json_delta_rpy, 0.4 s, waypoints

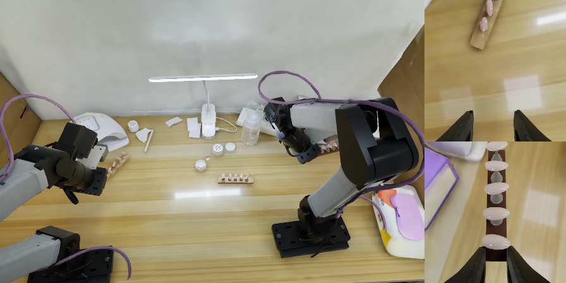R 219 -381 88, 8 -64 -77, -98 -17 4, 17. L 186 253 106, 33 -1 -94, -26 -96 -8, 32. Camera -222 -15 781, 60 -8 -79, -13 -99 0

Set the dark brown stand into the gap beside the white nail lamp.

{"right": {"position": {"x": 11.4, "y": -115.3, "z": -25.2}, "rotation": {"roll": -0.5, "pitch": -2.1, "yaw": -7.4}, "grip": 0.00}, "left": {"position": {"x": 0.0, "y": 0.1, "z": 0.0}, "grip": 0.36}}
